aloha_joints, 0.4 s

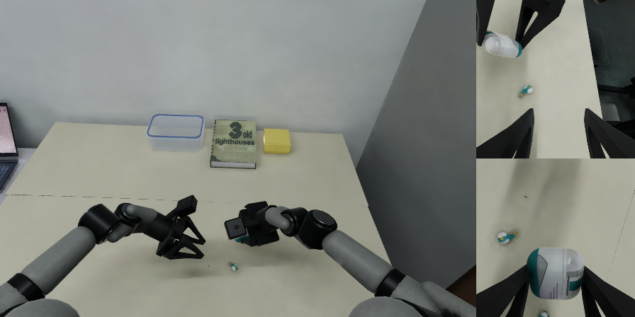R joints -21 47 -37 -115 -23 8 -56, 470 -50 116, 22 53 -82, 86 30 42, 45. L joints -17 49 -27 -113 21 26 -71, 406 56 146, -16 -82 -54, -97 2 26, 44. Camera -16 -10 849, 72 -3 -69, -1 -100 3
[-0.291, 0.856, -0.472, -1.981, 0.369, 0.459, -1.232, 0.49, -0.367, 0.819, -0.648, -2.006, -0.400, 0.142, -0.984, 0.50]

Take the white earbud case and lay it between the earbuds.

[-0.400, 1.017, -0.681, -2.252, 0.029, 0.575, -1.106, 0.50, -0.622, 0.577, -0.920, -1.810, -0.728, 0.602, -1.369, 0.00]
